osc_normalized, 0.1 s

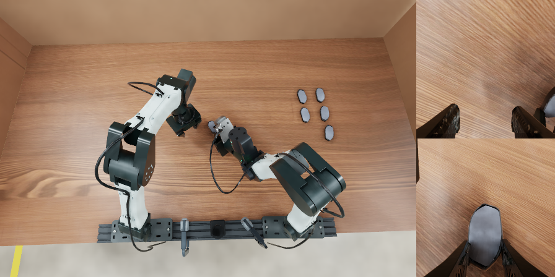R 341 -9 32, 68 51 -53, 60 -80 0, 30. L 335 94 69, -17 -12 -98, 58 -82 0, 40. Camera 19 0 903, 32 3 -95, -2 -100 -4

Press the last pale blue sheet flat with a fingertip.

[-0.029, -0.159, 0.008, -0.011, 0.008, -0.063, 0.48, -0.017, 0.015, -0.009, 0.006, 0.007, 0.005, 0.15]
